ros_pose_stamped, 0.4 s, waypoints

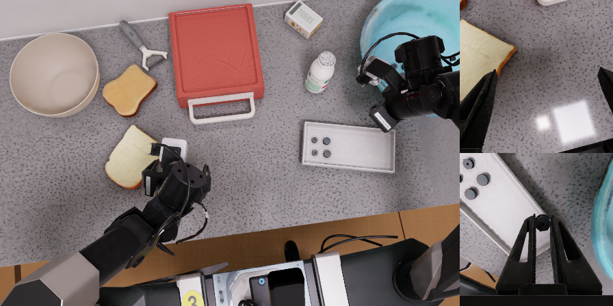R 342 -281 143, 22 16 -96, 60 -80 0, 12. L 280 126 144, 62 -16 -77, -25 -97 0, 94. Camera 109 54 987, 22 -3 -98, -15 -99 0
right_pose: {position: {x: 0.3424, y: -0.2813, z: 0.1430}, orientation: {x: -0.940, y: -0.314, z: -0.130, w: 0.041}}
right_gripper: {position: 0.0119}
left_pose: {position: {x: 0.2803, y: 0.1260, z: 0.1439}, orientation: {x: 0.932, y: -0.120, z: 0.340, w: 0.044}}
left_gripper: {position: 0.0943}

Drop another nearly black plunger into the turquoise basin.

right_pose: {position: {x: 0.4293, y: -0.3678, z: 0.1271}, orientation: {x: -0.943, y: -0.306, z: -0.123, w: 0.042}}
right_gripper: {position: 0.0062}
left_pose: {position: {x: 0.2802, y: 0.1260, z: 0.1437}, orientation: {x: 0.932, y: -0.120, z: 0.340, w: 0.044}}
left_gripper: {position: 0.0950}
